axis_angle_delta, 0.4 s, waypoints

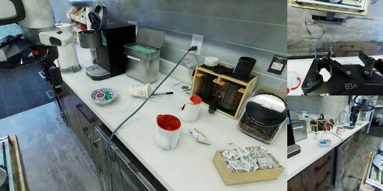R 314 14 218, -5 13 -99, -5 99 14, 88. Camera 247 -599 512, 53 66 -54, 78 -62 1

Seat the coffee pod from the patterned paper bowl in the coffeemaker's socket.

position: 3.5 1.9 -1.4; rotation: -0.16 -0.96 0.24 6.1; gripper: 6.8
